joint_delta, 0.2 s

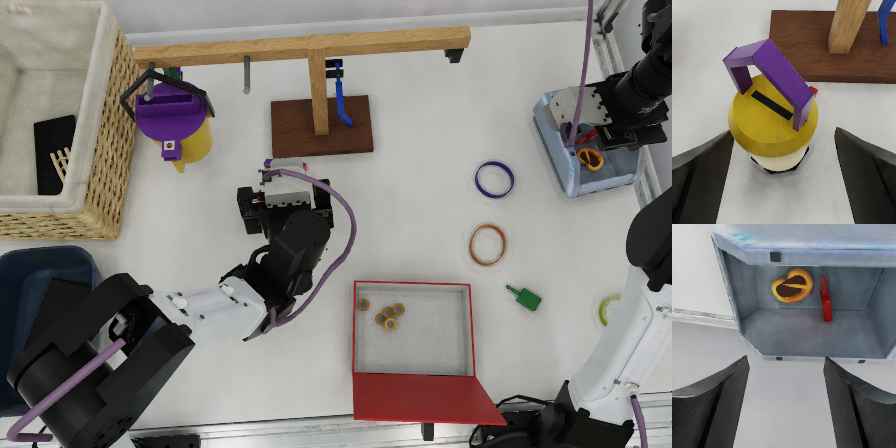R joints -17 133 128 -85 -1 -116, 439 -468 121, 0 0 -100, 98 19 0, 57. L joints -47 113 48 42 -47 -18, 388 62 68, 96 5 -29, 5 -100 -1, 80. Camera 68 -4 811, 33 -1 -94, -7 -100 -1

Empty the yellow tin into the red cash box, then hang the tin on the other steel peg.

R500500500500500500501 L518516515520508517501
